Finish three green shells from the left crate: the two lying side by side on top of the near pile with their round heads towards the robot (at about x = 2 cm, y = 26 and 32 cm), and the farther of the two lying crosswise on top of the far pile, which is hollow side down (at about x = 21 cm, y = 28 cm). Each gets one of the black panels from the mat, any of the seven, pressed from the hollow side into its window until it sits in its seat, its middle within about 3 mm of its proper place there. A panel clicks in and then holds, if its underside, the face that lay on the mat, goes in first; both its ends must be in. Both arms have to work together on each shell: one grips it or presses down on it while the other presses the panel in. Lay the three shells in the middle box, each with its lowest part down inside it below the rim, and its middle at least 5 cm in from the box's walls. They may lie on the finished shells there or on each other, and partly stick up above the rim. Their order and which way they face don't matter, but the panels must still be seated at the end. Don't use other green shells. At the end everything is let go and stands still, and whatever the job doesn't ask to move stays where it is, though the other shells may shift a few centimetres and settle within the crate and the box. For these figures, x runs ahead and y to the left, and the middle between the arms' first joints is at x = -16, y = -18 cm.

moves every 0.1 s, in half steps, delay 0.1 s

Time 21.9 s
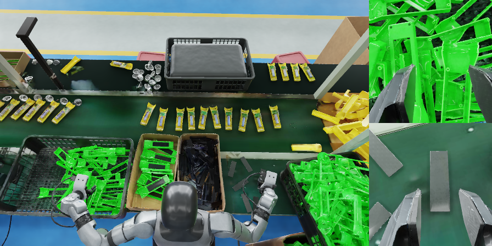C559 R605789334519572567596501471038e570752268 L382769318499578563599510490051e419732260

L442516476497482512500
L469506486496492507500
L488498497
L494494500
L496494501
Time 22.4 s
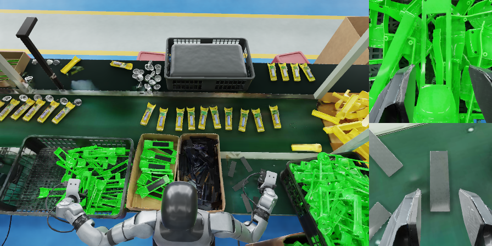C559 R605789334519572567596501471038e570752268 L375772315491578562599513498051e418733262

L496494501
L496494501
L496496499
L496498499
hold
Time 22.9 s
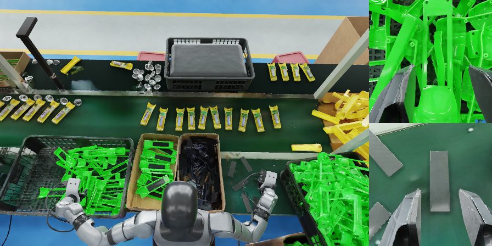C559 R605789334519572567596501471038e570752268 L374771316490578562599515497051e418732262

hold
hold
hold
R503510505 L500514500499500502500
R506520508502502501500 L500526500497500505500
R508534508 L498542499497500505500
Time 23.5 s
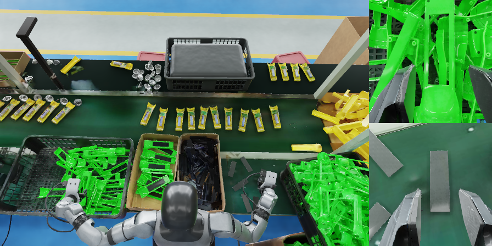C559 R605790334520571567596501471038e570752268 L374772316489578561599516497051e418733262

R506542508 L498554499495502505500
R501544504 L496552499
R499540502 L495548495
R498532499 L498534493
R498526501 L500524494
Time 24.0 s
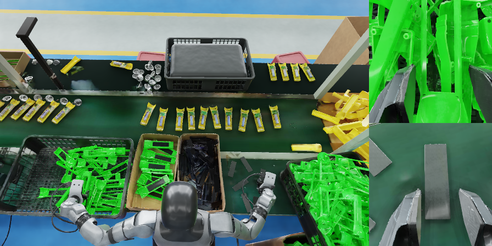C559 R607797335521571567595501470038e569753271 L373781316487579560598519497051e419737264

R496522501 L501514496
R496520501 L501508498
R494516500 L502504499
R492516498 L502504499
R491516496497500503462 L504504501500500500460
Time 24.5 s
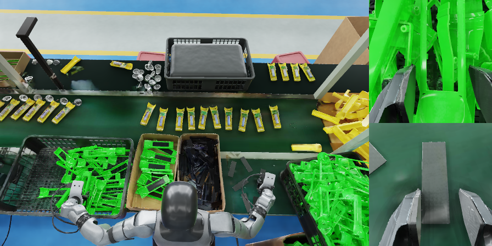C559 R608799336522570569595500470038e568754272 L372782316487579560598519497051e419737265

R491516496497502503462 L504504501500500500460
R491516496495502503473 L504502501500500500460
R489514495497500503473 L504502501501500498460
R489516493495500505473 L502502499501500498460
R491502494 L505486497
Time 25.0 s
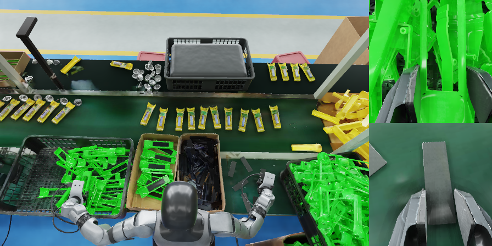C559 R608799337522569569595500470028e568754272 L373782316486579560598520497041e419737264

R492492492495500503490 L505470497
R493470494 L508440502
R499450498 L507414512
R505428505 L507408514
R507410512507500498490 L507416514506500500490
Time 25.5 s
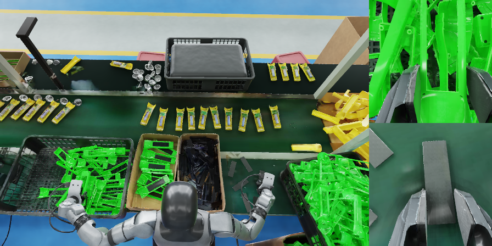C559 R605796334520574565595501470028e569753270 L374774314487581557598519496041e418733261

R507416512507500498490 L503446511506500500490
R504426509507500498490 L501468511
R506448510507500498490 L500486508
R506466508507500498490 L498490506
R508478508505500497490 L500492506
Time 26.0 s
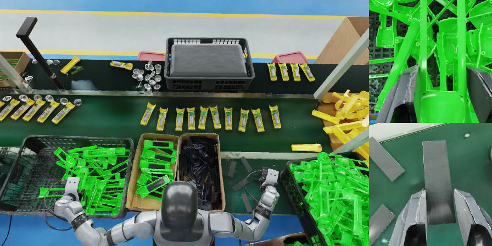C559 R605785334519573565595502470028e572750270 L375767315487580559598518496041e418729260

R508478510507500496490 L498492506
R508480510507500496490 L499494504
R506480510507498496490 L499496502
R504486507505498497490
R503490505
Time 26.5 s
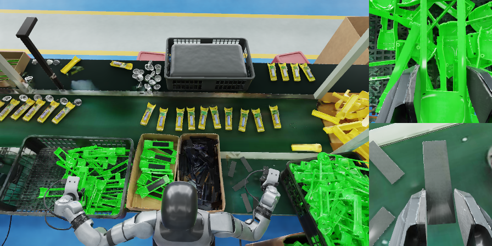C559 R606783335520572567595501470028e572749270 L375765315487579560598519496041e418729260

R503494503
hold
hold
hold
hold
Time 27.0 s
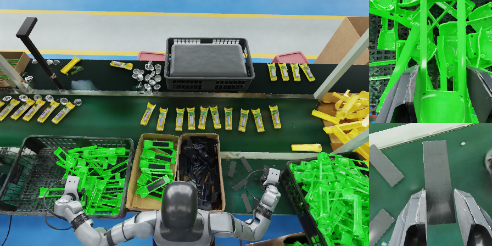C559 R607782335520571567595501470028e573748270 L375765315487579560598519496041e418730260

R486488507499492502490 L512494526504506518490
R472478513499484504490 L521486553509512536490
R454466519496474507490 L541474579515518554490
R442462522495470511490 L551468590520518565490
R433454526495464511490 L567456598527518577490
R425450526494462513490 L578446603533520585490
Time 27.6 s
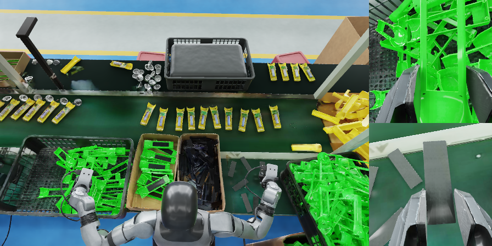C559 R599774340506572569599504487028e575744272 L383760331467562571583555491041e419733259

R420446522494458513490 L593434593541518589490
R416444519494458513490 L603428581547518589490
R415442517497458512490 L614420561554518585490
R413440516497460512490 L620418548559518582490
R412438512499458512490 L630414532562522578490
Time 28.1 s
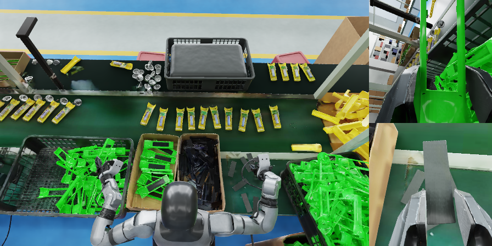C559 R581759346479573566598511519028e579734277 L405744349454506589534593512041e420739264

R411436509499458512490 L636416519563524577490
R408434503501458513490 L640422502565526573490
R405430500503456513490 L645424491568528572490
R400426494505454514490 L647432477568532572490
R399420492507452512490e496446522 L649440469568534572490
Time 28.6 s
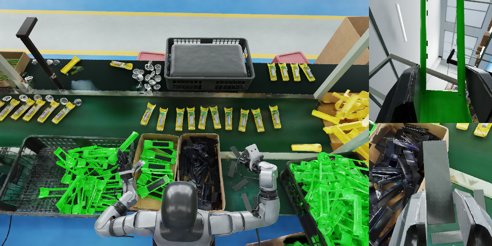C559 R561742348453568557585515551028e580724284 L433726350484443581491582556041e421743275

R394418485507450512490e494448523 L652448457572536573490
R390416479509446515490 L656456450574536571490
R385420474509442515490 L656470442578536566490
R387424466510440511490 L656478436581538563490
R385436457508438502490 L643490436576536555490
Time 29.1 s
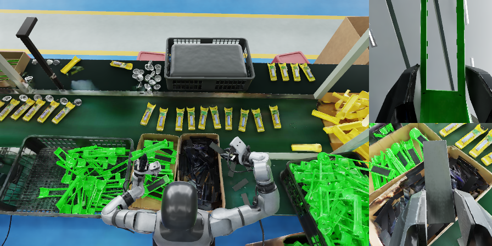C559 R536721343428558539554511583028e577714292 L464715341536414535481530593041e425747287

R382446452505436497490 L632498438572532550490e542522559
R388466454503442488490 L612504445561528537490e544522553
R397482460504450485490 L598504449554526529490
R413502469502462484490 L561502466535516517490
R424508476502470484490e459472537 L534504482516510510490
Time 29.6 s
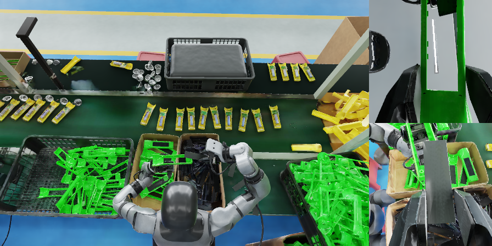C559 R511711332421561508511502599028e569707304 L486715330560421489498484599041e432751298

R443514487501484490490e471480523 L513502491505504503490
R453516492498490493490 L510498494
R473514499 L508496494
R485504500 L508496494
R495498503 L505496495
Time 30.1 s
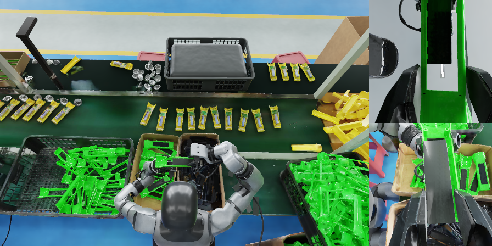C559 R503714330425566502503501600028e564704309 L487715330561422487499483599041e433751299

R495496503 L505496497
R496496501
R495496503
R497496503
R499496504
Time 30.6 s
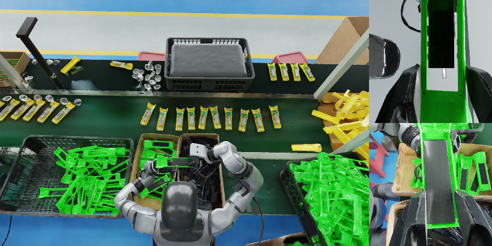C559 R503714330425566502503501600027e563704309 L487715329561422486500482598041e433751300

R499498502
hold
hold
hold
R494500500499498502490
R489500501498498501490
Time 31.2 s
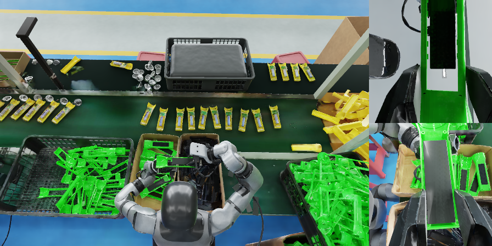C559 R502714330425566501503501600027e563704309 L487715329561422486500482598041e433751300

R483500502496498501490
R481502503494500500490
R482502504494500500490
R487502503e497486497
R494500500498500499514e502486492
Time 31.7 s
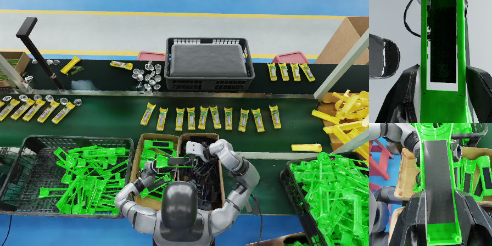C559 R498714331424566499502504600027e560704311 L487715329561422486500482598041e433751300

R497502495496498499509
R499502496496498499507
hold
hold
hold
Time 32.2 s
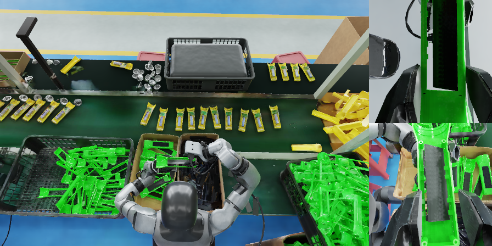C559 R498714331425566498502505600036e560702311 L487715329561422486500482598041e433751300

R494498498499498502463
R490496497499498502463
R482496497501496502478
R478494498501494502500
R478498498499494502500
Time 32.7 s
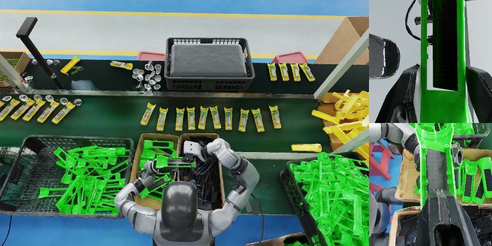C559 R496714330424565496499506600000e559702311 L487715329561422486500482598041e433751300

R479500501
R483510502e498496499
R487514501502500501500e502498499
R492518498
R495520497
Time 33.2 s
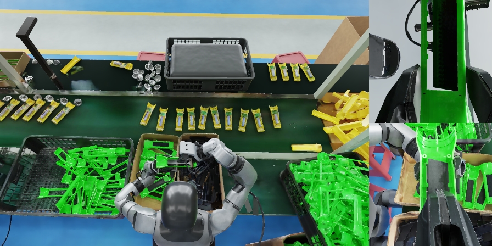C559 R492715331424565495498505600000e558702312 L487715329561422486500482598041e433751300

R497520497
R497518497
R499514498
R499512498
R501510498
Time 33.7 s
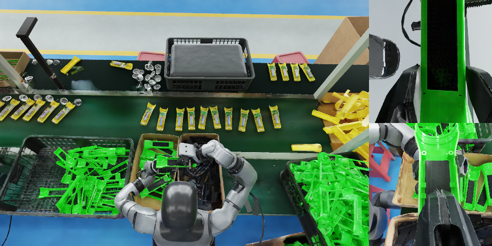C559 R492718330423564496498504600000e558704313 L487715329561422486500482598041e433751300

R501510498
R502498499
R506486500
R514474502
R519466505
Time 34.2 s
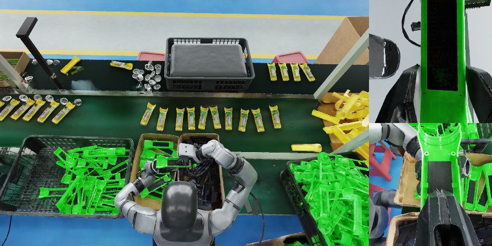C559 R492716330424564494496505600000e558702312 L487715329561422486500482598041e433751300

R525470507
R525478507
R523488506498502499540
R521494506500502500540
R519498505500502500529
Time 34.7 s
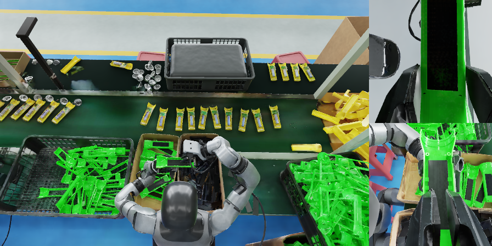C559 R497711330424564494497506600030e559699310 L487715329561422486500482598041e433751300

R517498505502502501509
R512502503
R505502503
R502502501
R501502502
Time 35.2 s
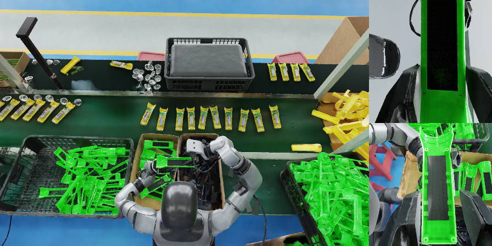C559 R498710331423564495497505600039e561699309 L487715329561422486500482598041e433751300

R501502502
R501502502
R502502501
hold
hold
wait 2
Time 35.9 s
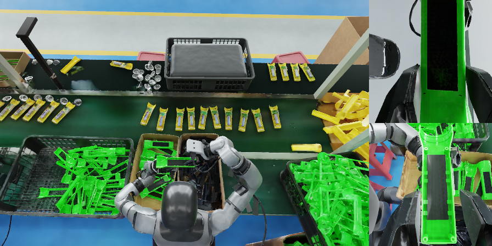C559 R499711331423564495497505600039e562700308 L487715329561422486500482598041e433751299

R522494504499500504500 L493508517479498503490
R540488506497500510500 L485516533458496503490
R552484516498500524500 L479528548434496501490
R552484522497498536500 L477534556422494498490
R551486526500500554500 L472544565409492492490
R551486526503502567500 L469552568399490490490
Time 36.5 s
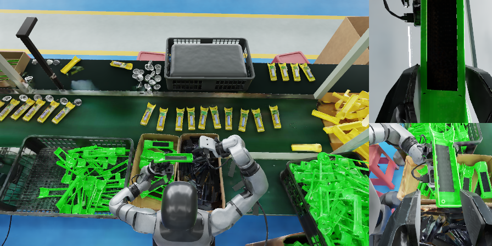C559 R510711335413549495500510600039e569707303 L483721339562426526493527596041e427748293

R550496522506508572500 L465562569393488482490
R548500521512512573500 L466568566392486478490
R553516512515520560500 L464574559396482472490e486492465
R559526505518526548500 L461578552396480472490e489494472
R566544493517534529500 L460582543398478473490
